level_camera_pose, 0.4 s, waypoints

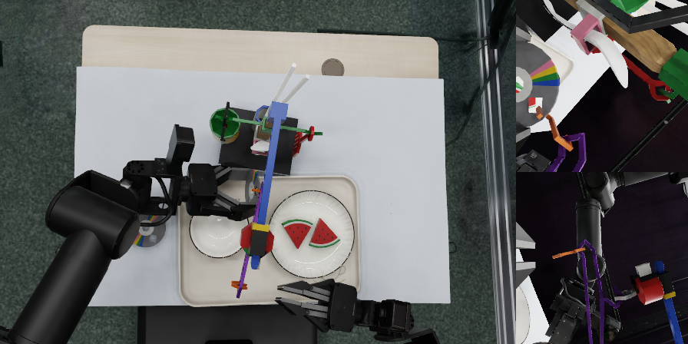R 107 714 -173, -95 -18 27, 22 28 94, 13. L 50 757 8, 97 25 -2, 16 -66 -74, 80. Camera 867, 8 100 6, 100 -8 0
R527678207405482527522528594013 L513689252597525498516434426080

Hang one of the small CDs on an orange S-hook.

R527678207405482527522528594014 L512691250597526497516434426063
